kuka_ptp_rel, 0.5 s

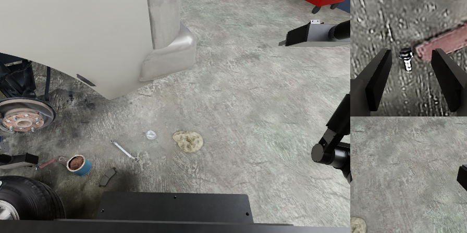R joints 146 -75 -84 -100 14 107 -4, 719 -420 666, 76 0 -65, 0 -100 1, 82. L joints -97 -56 92 -44 -44 49 16, 466 831 40, 18 4 -98, 21 -98 0, 31. Torso joints 68. Base. Camera 149 -2 1003, 58 1 -81, 2 -100 0

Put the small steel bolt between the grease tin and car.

L: PTP_REL {A1 -2.62, A2 -0.32, A3 1.12, A4 4.88, A5 -0.24, A6 -0.89, A7 1.43}
L: GRIP(31.5)
